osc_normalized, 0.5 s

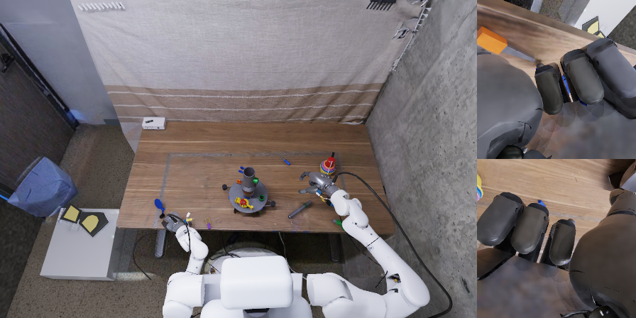R 491 -257 209, 8 45 -89, -96 28 5, 58, tips -56 -131 234, -56 -199 235, -22 -142 136, 2 -144 130, 17 -149 127. L 387 360 13, 0 -3 -100, 39 92 -3, 86, tips -84 122 214, -86 221 214, -40 150 120, -16 154 117, 1 158 112. Camera -108 40 1402, 54 1 -84, -1 -100 -2

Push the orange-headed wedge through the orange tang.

[0.000, 0.000, 0.000, 0.000, 0.000, 0.000, -0.26, 0.000, 0.000, 0.000, 0.000, 0.000, 0.000, 0.000, 0.000, 0.000, 0.000, 0.000, 0.000, 0.000, 0.000, 0.000, 0.005, 0.002, -0.003, 0.000, 0.000, 0.000, -0.85, 0.000, 0.000, 0.000, 0.000, 0.000, 0.000, 0.000, 0.000, 0.000, 0.000, 0.000, 0.000, 0.000, 0.000, 0.000]
